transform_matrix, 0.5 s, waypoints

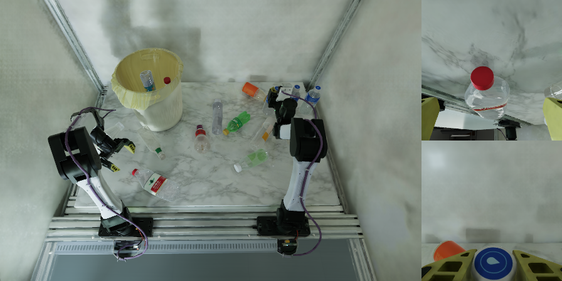R 578 -334 162, 100 1 -1, 1 -100 -2, 29. L 260 340 77, -23 -43 -88, 85 -52 3, 85. Camera -168 -10 963, 51 -2 -86, -1 -100 1
right matrix: 0.008 0.008 1.000 0.578 -0.017 -1.000 0.008 -0.334 1.000 -0.017 -0.008 0.162; gripper: 0.029
left matrix: 0.466 0.854 -0.229 0.260 0.742 -0.519 -0.425 0.340 -0.482 0.029 -0.876 0.077; gripper: 0.085

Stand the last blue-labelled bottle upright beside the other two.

right matrix: -0.003 -0.017 1.000 0.572 0.003 -1.000 -0.017 -0.341 1.000 0.003 0.003 0.155; gripper: 0.000
left matrix: 0.418 0.864 -0.280 0.246 0.732 -0.503 -0.460 0.332 -0.538 -0.012 -0.843 0.081; gripper: 0.086
